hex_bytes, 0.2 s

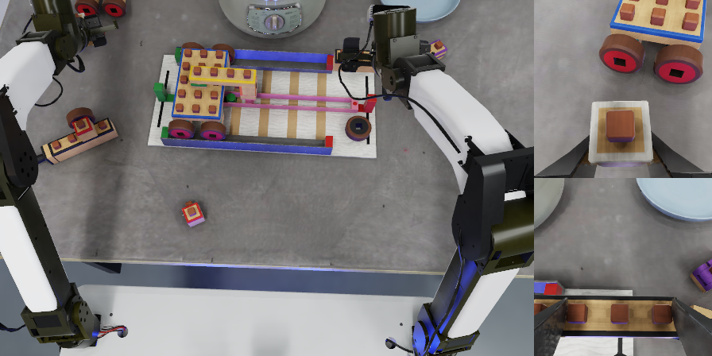R 209 686 519, 4 71 70, 100 -1 -6, 77. L -396 734 609, -17 70 69, 97 -1 25, 31. Camera 795, -1 94 35, 100 1 0

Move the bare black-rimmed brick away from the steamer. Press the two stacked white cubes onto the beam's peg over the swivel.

7987C675382E7F77BF968800800800800800800FFF
